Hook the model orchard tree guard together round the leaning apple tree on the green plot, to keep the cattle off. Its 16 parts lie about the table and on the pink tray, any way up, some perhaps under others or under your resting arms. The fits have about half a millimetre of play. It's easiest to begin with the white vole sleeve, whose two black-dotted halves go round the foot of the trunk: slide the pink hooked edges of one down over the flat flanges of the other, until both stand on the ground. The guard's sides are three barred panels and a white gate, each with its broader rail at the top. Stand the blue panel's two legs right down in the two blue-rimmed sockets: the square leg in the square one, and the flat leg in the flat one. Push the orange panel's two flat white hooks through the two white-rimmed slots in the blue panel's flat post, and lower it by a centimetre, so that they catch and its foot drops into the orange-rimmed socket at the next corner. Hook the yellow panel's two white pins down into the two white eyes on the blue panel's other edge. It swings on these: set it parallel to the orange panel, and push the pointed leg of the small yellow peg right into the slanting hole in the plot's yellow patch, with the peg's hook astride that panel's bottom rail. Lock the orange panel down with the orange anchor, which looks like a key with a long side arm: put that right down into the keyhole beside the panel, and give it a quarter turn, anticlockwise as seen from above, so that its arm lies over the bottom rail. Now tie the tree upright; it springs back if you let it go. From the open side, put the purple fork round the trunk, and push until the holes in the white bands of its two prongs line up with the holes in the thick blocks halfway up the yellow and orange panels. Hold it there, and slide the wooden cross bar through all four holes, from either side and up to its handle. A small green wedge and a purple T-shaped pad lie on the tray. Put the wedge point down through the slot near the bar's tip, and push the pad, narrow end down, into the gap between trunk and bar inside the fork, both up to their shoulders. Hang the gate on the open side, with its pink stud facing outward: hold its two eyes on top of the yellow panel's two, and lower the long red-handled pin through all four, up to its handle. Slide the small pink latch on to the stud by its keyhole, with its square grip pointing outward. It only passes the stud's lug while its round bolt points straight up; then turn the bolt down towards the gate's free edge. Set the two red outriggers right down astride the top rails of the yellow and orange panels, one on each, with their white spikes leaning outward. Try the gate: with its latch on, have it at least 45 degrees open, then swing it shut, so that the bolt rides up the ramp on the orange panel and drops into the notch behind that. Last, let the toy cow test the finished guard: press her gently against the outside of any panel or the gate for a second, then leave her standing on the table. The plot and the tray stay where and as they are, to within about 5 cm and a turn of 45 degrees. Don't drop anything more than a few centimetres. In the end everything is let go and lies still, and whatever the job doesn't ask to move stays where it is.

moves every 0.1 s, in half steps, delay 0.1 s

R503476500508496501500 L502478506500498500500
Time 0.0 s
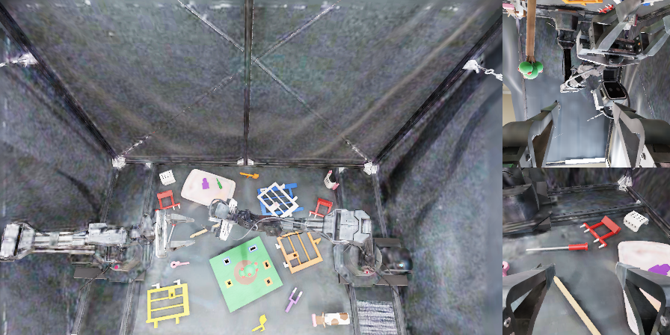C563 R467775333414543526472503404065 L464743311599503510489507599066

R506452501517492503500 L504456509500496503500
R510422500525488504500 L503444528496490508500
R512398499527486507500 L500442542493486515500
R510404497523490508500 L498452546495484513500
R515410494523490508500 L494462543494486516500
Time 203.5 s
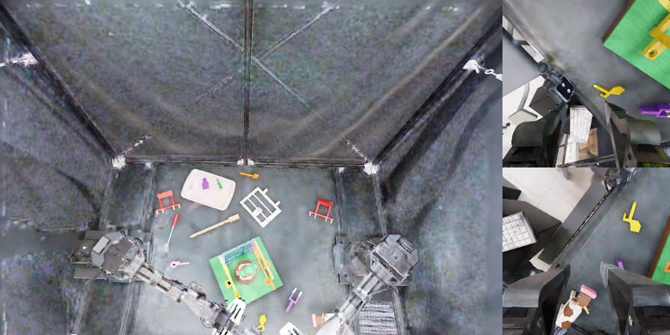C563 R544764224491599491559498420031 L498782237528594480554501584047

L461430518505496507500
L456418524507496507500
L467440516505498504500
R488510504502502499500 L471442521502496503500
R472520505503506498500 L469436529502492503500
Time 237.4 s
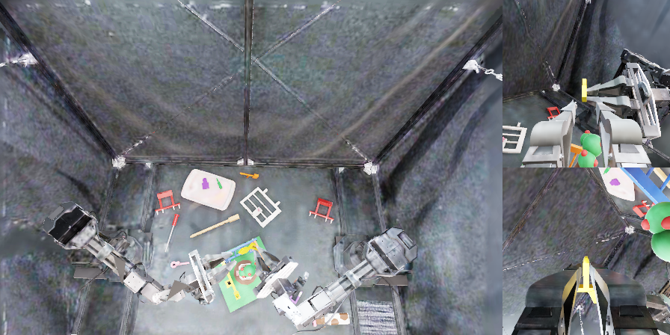C563 R514727294458537583561444556007 L498723287589502545542464417024

L517492513
L517490513
L517488513
L518488512
L515488511
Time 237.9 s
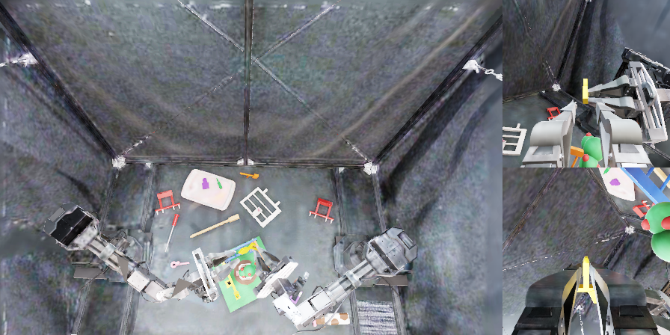C563 R514727294458537583561444556007 L501723288589502545542464417024

L515488511
L517488513
L517488513
L515488514
L511488509
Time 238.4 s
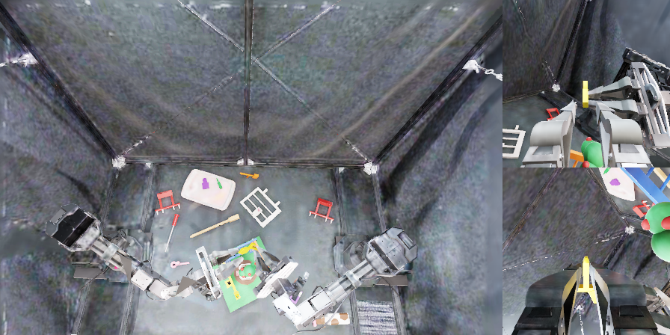C563 R514727294458537583561444556007 L503723289589502545542464417024

L509486509
L505488507
L506488508
L505488507
L506488508
L504486509
L504486509
L503488508
L503486508497498495500
L503486508
L503486508
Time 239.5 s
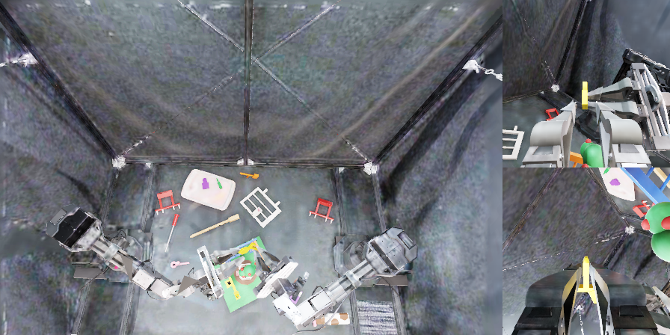C563 R514727294458537583561444556007 L504723289590502544542464417024

L503488508
L503488508
L503490508
L502492506
L503492505
L503490505
L503492505
L503492505
L503492505
L502492506
L502492506
L502494503
L502494503
L502494503
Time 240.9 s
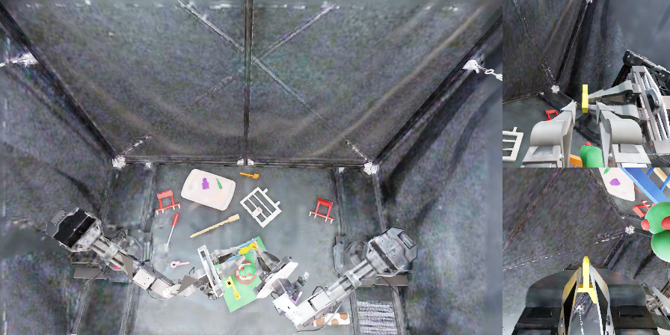C563 R514727294458537583561444556007 L504722290589501545542463417024

L502496503
L501494504
L501496504
L502496503
L501496504
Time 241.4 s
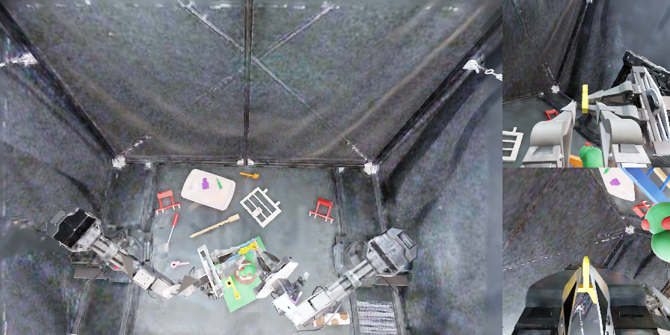C563 R514727294458537583561444556007 L504722290589501545542463417024

L501496502
L501496504
L502496503
L501494502
L501496504
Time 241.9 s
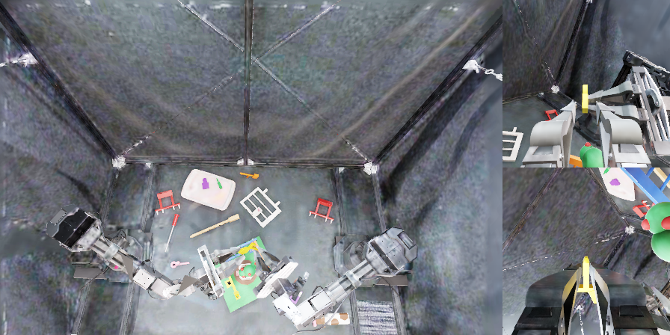C563 R514727294458537583561444556007 L504722290589501545542463417024

L501496504
L501496502
hold
L501496502
L501496502500500500477
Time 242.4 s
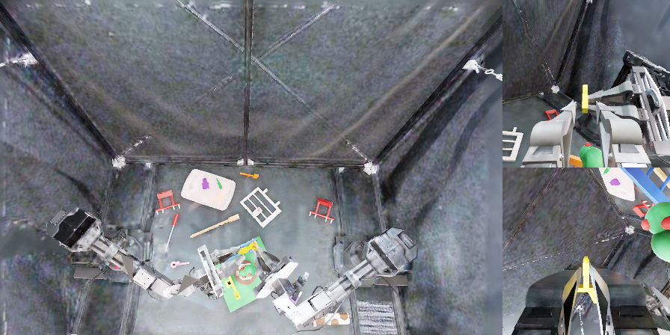C563 R514727294458537583561444556007 L504722290589501545542463417024

L501496502500500500477
L501496502500500500490
L500494500499500498495
L500494500499500498495
L502494499500500500495
L501494502
L501496502
L501496502
L500496500
L500496500
L500496500
L501496502
L501496502
L502494499
L502494499
L502496499
L502496499
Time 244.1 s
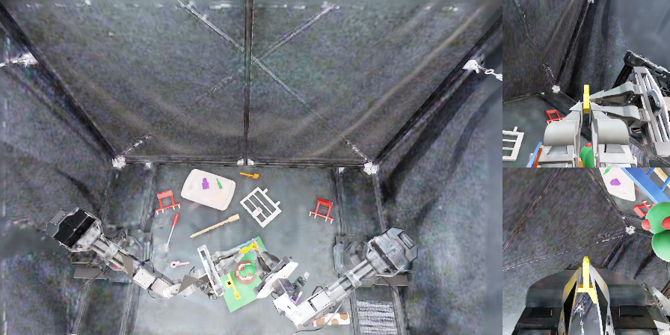C563 R514727294458537583561444556007 L504722290589501546543462418006

L502494499
L502494499
L502494499
L500496500
L500496500
L500496500
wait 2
L500496500
L500496500
hold
L500496500
hold
R498500501500500500532
R499502498500500500532
R500502500502500499524
R502500499502500499506 L498504501
L498504501
L498504501
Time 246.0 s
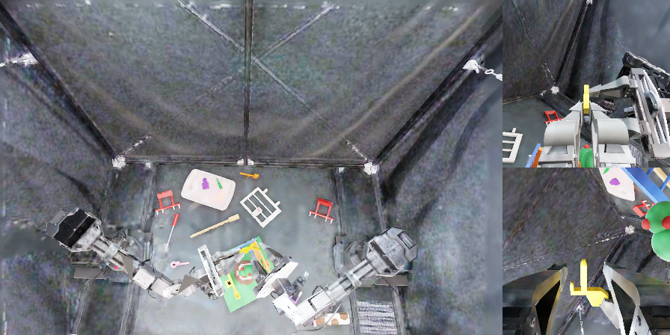C563 R514727294457537583561444556038 L504721290589501545542462418006

L498504501
R508496484 L498504501
R514490475
R514486468
R508488470
R507488473
R507490475
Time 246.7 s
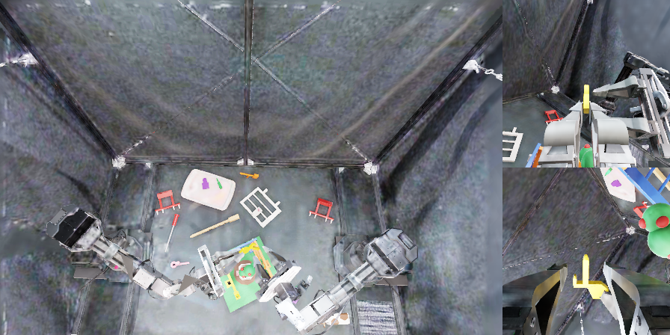C563 R516726291459536583561443555038 L504722290589501545542462418006

R509490474
R507490475
R507490475
R507490475
R505492477
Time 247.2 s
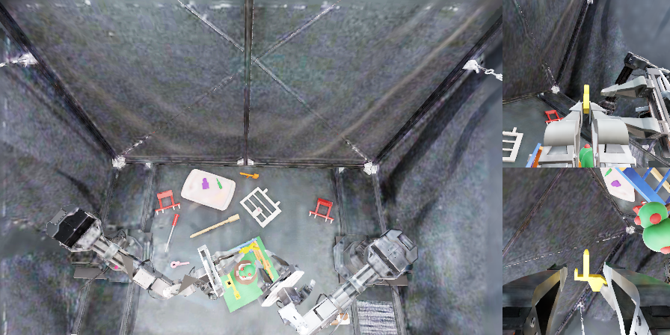C563 R518724288459536584561443555038 L504722290589501545542462418006

R503492483
R501496487
R500496490
R500496490
R500496490
R500496490
R500496490
R500496490
